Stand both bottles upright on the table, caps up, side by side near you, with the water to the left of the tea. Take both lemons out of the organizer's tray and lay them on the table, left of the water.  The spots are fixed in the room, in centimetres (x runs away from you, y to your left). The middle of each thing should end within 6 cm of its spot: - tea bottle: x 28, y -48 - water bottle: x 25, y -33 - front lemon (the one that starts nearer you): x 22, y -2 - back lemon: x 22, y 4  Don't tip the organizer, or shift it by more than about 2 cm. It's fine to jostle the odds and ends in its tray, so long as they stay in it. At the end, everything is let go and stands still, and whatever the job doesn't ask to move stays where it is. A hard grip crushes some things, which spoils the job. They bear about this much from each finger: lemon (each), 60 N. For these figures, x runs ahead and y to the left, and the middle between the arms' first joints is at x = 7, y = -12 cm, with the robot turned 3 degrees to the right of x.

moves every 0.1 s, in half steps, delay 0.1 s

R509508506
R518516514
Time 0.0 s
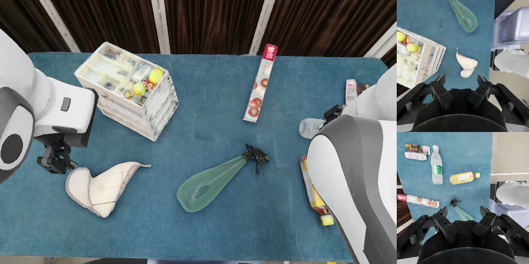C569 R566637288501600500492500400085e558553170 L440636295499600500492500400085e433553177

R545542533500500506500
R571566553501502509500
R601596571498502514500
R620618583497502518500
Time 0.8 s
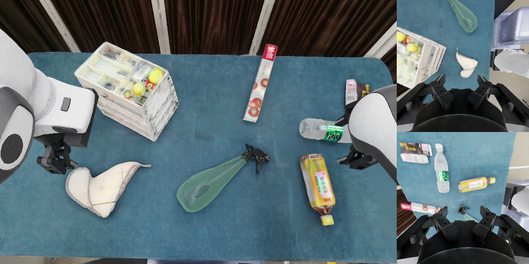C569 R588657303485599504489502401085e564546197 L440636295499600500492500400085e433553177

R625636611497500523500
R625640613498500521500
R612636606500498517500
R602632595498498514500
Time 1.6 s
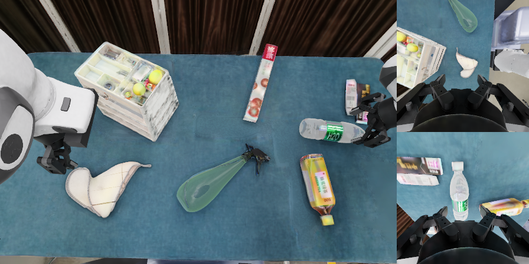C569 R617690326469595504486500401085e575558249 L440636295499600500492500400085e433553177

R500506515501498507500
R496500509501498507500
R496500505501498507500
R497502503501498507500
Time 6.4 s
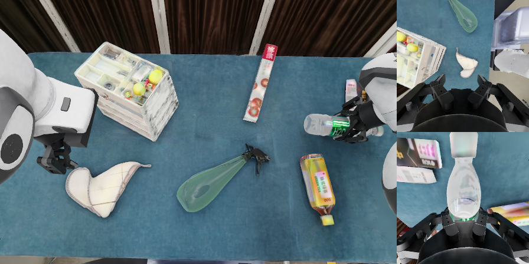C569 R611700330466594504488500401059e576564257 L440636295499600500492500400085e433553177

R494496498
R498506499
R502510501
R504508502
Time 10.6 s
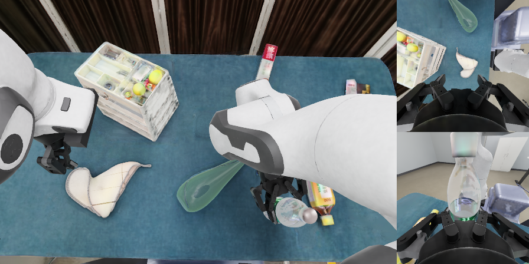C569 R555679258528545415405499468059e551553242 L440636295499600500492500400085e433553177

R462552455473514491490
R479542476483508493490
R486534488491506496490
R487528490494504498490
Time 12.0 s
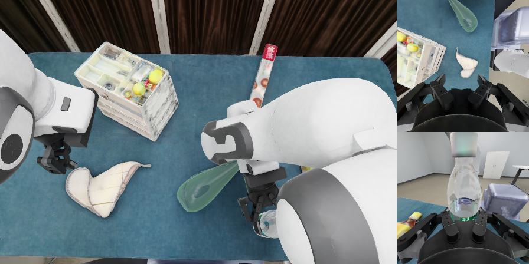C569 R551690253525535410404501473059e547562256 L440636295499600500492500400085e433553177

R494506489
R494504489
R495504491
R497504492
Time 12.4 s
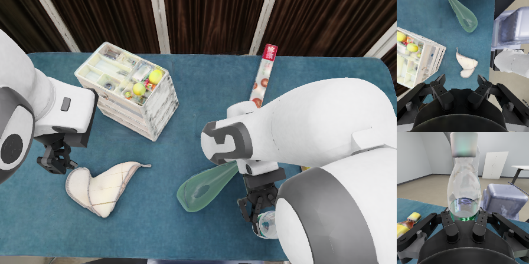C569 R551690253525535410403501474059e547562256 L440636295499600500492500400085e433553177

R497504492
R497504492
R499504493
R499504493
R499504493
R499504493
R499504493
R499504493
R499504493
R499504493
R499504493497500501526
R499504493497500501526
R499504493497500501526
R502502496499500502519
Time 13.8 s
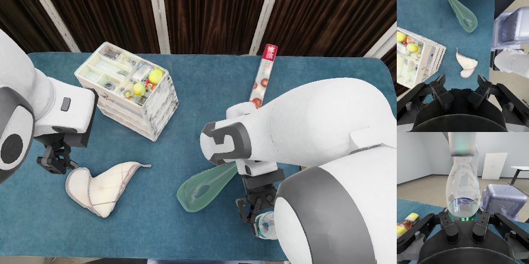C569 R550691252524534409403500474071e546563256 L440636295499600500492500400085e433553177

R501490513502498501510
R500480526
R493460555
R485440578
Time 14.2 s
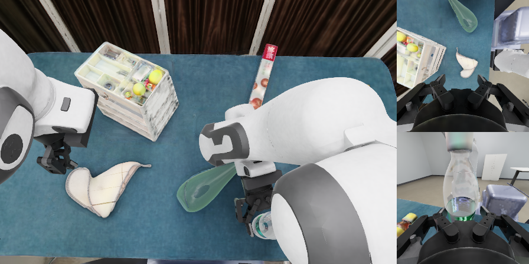C569 R549691252524533409403500474085e546563257 L440636295499600500492500400085e433553177

R482422598
R482414609
R511424612517502505500
R540438613531504508500
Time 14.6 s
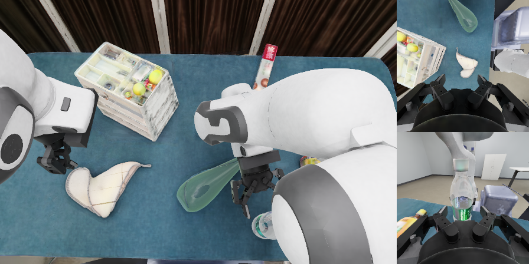C569 R546683264524535409403500474085e547563256 L440636295499600500492500400085e433553177

R582458600551506512500
R615474588569508517500
R629490570580508520500
R629496548587508520500
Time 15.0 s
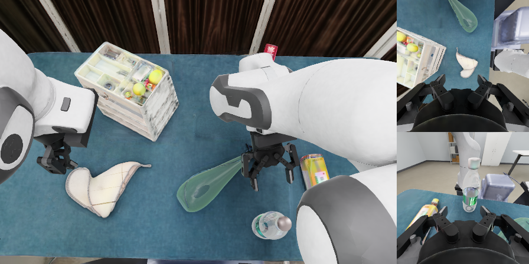C569 R557681283516562423402501480085e553556248 L440636295499600500492500400085e433553177

R622502530589506519500
R615504521592506518500
R612510515591504515500
R613516514590504513500
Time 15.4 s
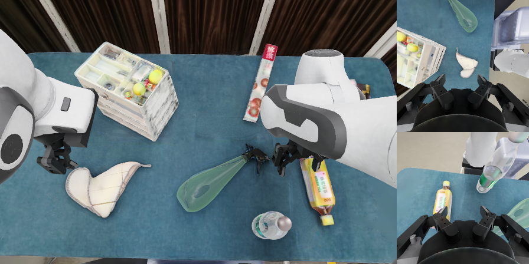C569 R572684290507587452401500486085e560549233 L440636295499600500492500400085e433553177

R604522510579504508500
R592526507569502506500
R566524503548498504500
R542520502533496503500
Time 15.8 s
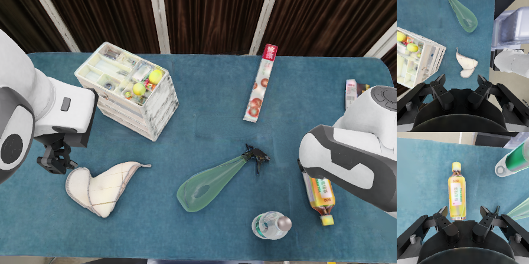C569 R590690293501600491400500492085e566546220 L440636295499600500492500400085e433553177

R520508504521496502500
R510500506513494501500
R509496506509494499500
R509494504506494500500
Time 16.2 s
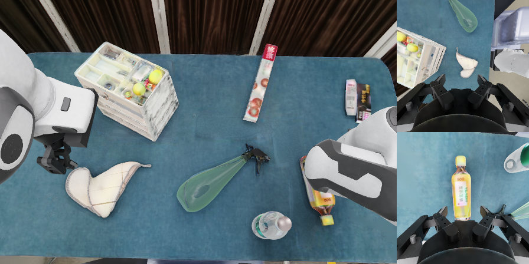C569 R591692293500600498400500492085e567546219 L440636295499600500492500400085e433553177

R507494503504496500500
R508494501504496500500
R506496500
R505496498
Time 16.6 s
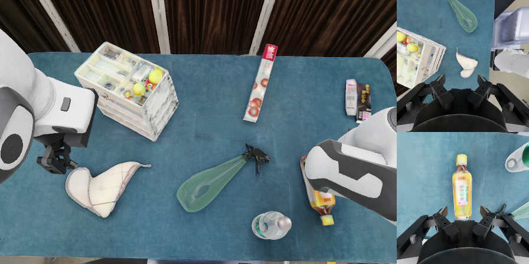C569 R592692294500600499400500491085e567546219 L440636295499600500492500400085e433553177

R503496497
R501496498
R498496499
R498496499
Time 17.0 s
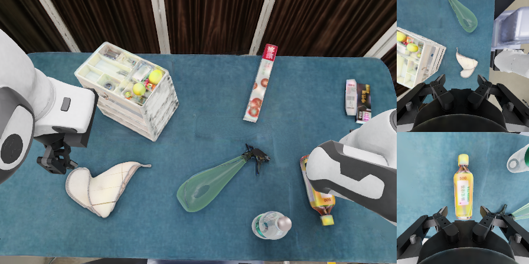C569 R592691294500600500400500490085e567546219 L440636295499600500492500400085e433553177

hold
hold
hold
hold
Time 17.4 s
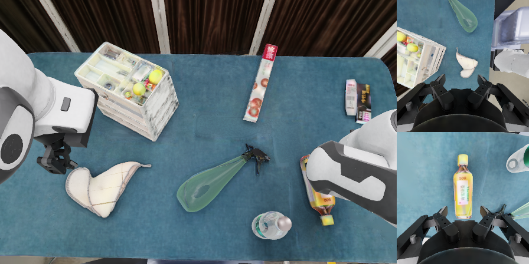C569 R592691294500600500400500490085e567545218 L440636295499600500492500400085e433553177

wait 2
R500512494
R502524490
R503552476
R505578465
R508592458
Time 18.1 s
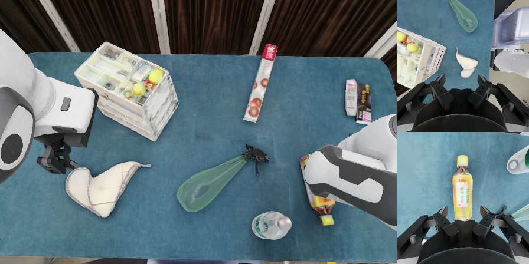C569 R592694292500600501400500490085e567546220 L440636295499600500492500400085e433553177

R512596455
R510580470
R508566486
R504548500
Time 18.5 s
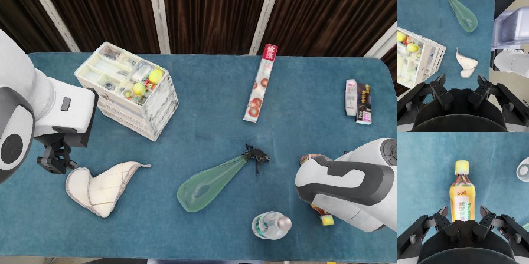C569 R593705285499600501400499491085e567548230 L440636295499600500492500400085e433553177

R504536506
R504524510
R506516513
R505510515
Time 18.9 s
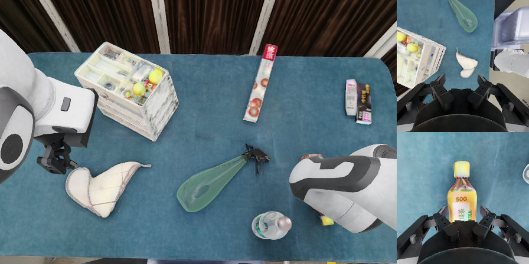C569 R593709283500600500400500491085e567550235 L440636295499600500492500400085e433553177

R504508517
R502510516500498500465
R503510514500498500465
R504510512498498499460
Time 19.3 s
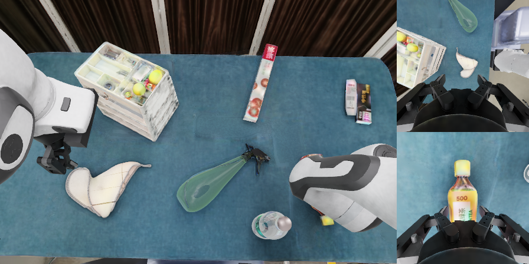C569 R593709284500600501400500490076e567550236 L440636295499600500492500400085e433553177

R503508508498500499460
R502506505498500499460
R499506502498500499460
R500498504498500499460
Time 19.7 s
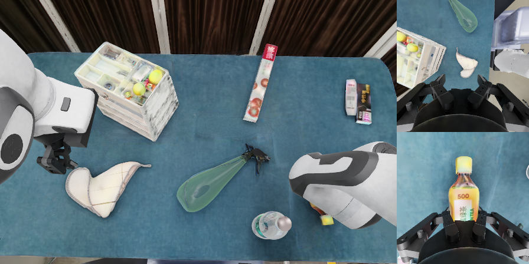C569 R593710285500600500401500490056e567551237 L440636295499600500492500400085e433553177

R500490506498500499460
R498468516
R496444526
R492434529
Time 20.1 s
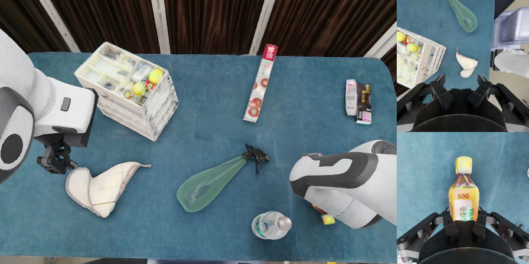C569 R594709286501600499401501488056e567550236 L440636295499600500492500400085e433553177

R489428528
R484440517503504503490
R484454507502504505490
R486466498502504505490
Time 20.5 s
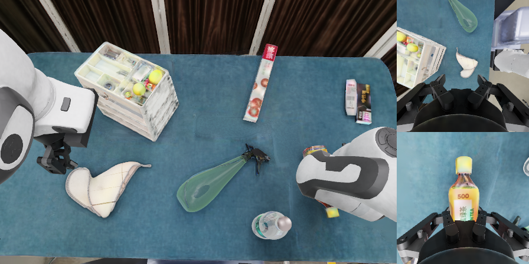C569 R595703290502600499401502488056e567549232 L440636295499600500492500400085e433553177

R486472497
R486476497
R484476496
R486476498
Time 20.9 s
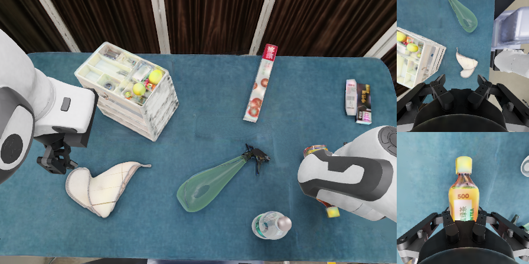C569 R594703290501600499401501489056e567548230 L440636295499600500492500400085e433553177

R487480499
R492484499
R495492496
hold
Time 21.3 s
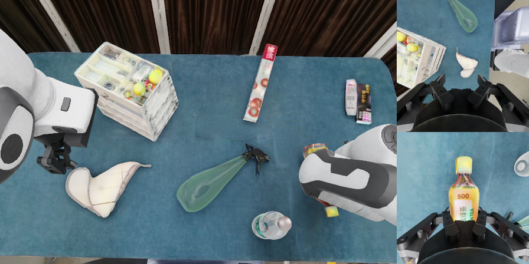C569 R593700290499600500401499490056e567547226 L440636295499600500492500400085e433553177

hold
R504504502
R505504504
R505504504
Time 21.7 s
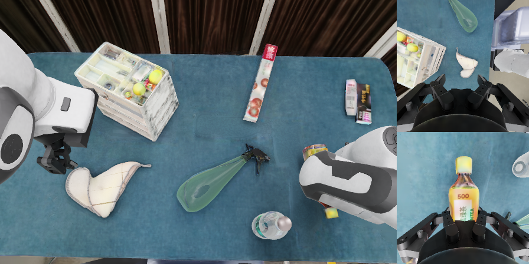C569 R592699289499600500401499490056e567547225 L440636295499600500492500400085e433553177

R505504504
R505504504
R505504504
R505504504
R505504504
R505502504
R505502504
R503502503
hold
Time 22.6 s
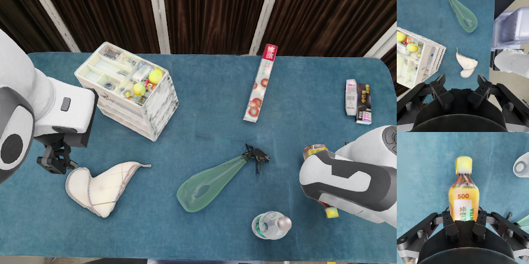C569 R593700289499600500401499490056e567547226 L440636295499600500492500400085e433553177

hold
hold
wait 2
R499492502498500499490
R497486503494500498490
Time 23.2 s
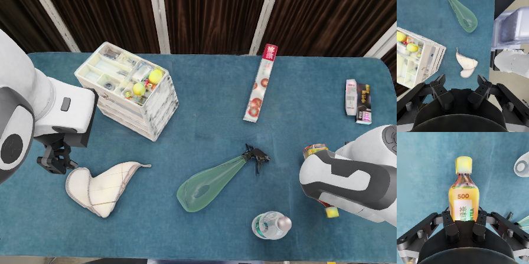C569 R593700289500600500401500490056e567547226 L440636295499600500492500400085e433553177

R495472496482500497490
R494458489467502497490
R492446473448502496490
R490438461433502494490
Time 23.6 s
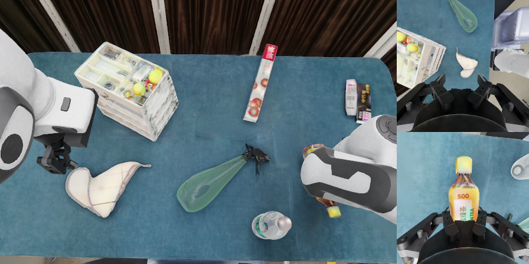C569 R592697288502599486401500489056e567547226 L440636295499600500492500400085e433553177

R490440451421502492490
R490446444413502491490
R493458443406500488490
R495468442402500486490
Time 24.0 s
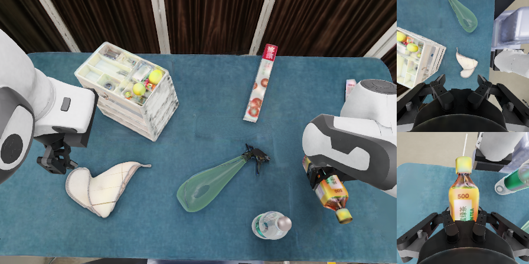C569 R590689281503589455401498490056e565548229 L440636295499600500492500400085e433553177

R497476443400500485490
R500478442398498485490
R499478439398498486490
R497474438396500486490
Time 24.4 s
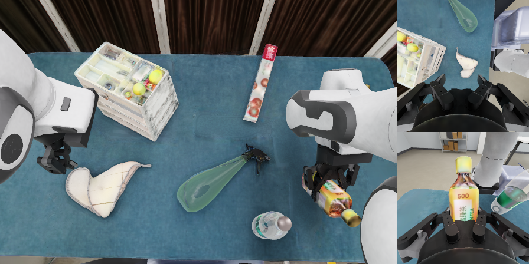C569 R589686271507560420401498490056e562556248 L440636295499600500492500400085e433553177

R495476438404500487490
R495476438413500486490
R497492454435498489490
R498502467454498492490
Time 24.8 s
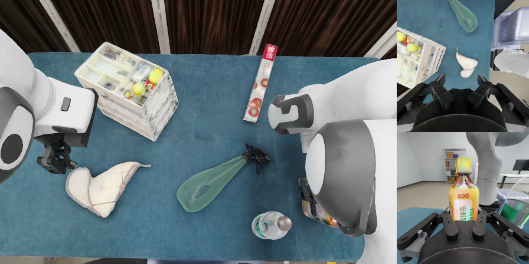C569 R588687260509518402400498490056e559572267 L440636295499600500492500400085e433553177

R500504485470498494490
R499498493479500494490
R498492499484500496490
R498500499489500495490
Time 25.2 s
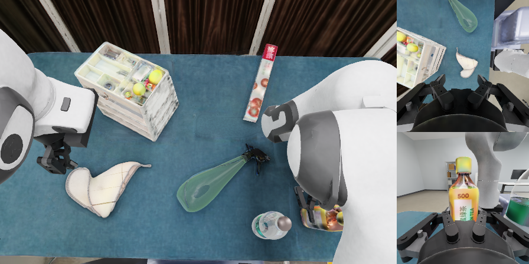C569 R588690258510509401401499490056e558579273 L440636295499600500492500400085e433553177

R499502497491500496490
R499504497491500496490
R497502497493500497490
R498502495493500497490
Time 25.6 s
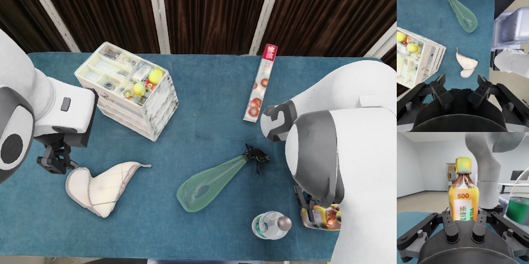C569 R588690259510508401401499490056e558580274 L440636295499600500492500400085e433553177

R498502495493500497490
R498502495493500497490
R498502495493500497490
R498502495494500498490
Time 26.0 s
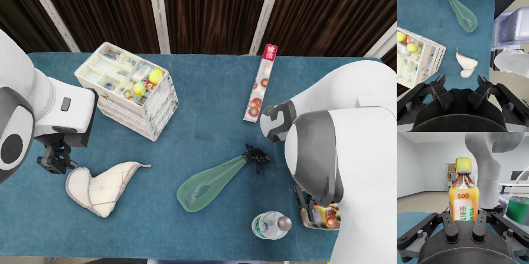C569 R588690259510507401401499489056e558581275 L440636295499600500492500400085e433553177

R498502495
R499502493
R499502493
R500502494
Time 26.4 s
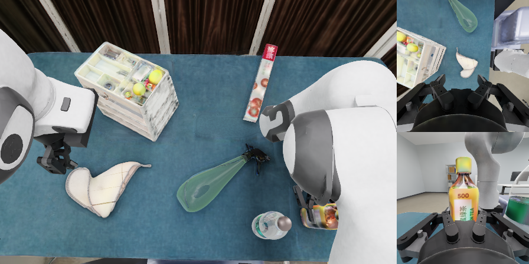C569 R588690259511506401401499489056e557582275 L440636295499600500492500400085e433553177

R500502494
R500502494
R500502494
R500502494498502499529 L506500513500494500500
R500502494498502499529 L512500524500490500500
R500502496498502499529 L526500558500470500487
R499498497500502500521 L541500590500452500487
